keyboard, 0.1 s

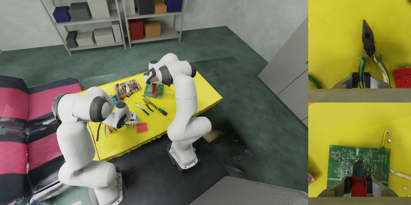R 1 980 935, 2 100 3, 100 -2 -9, 25. L -227 1027 520, 0 100 -1, 100 0 6, 12. Camera 1056, 0 81 59, 100 0 0

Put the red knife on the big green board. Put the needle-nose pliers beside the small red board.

R> a4 f7 w4 e1 x25 L> f1 x12
